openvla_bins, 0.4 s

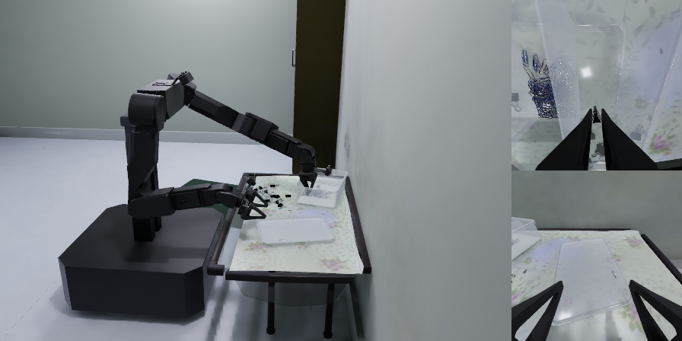R 31 150 1700, 92 38 3, -10 33 -94, 99. L 240 86 2017, 10 95 30, -34 32 -89, 14. Camera 828, 0 -94 -34

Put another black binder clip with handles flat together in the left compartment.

128 128 128 128 128 128 253 126 113 121 126 134 128 63
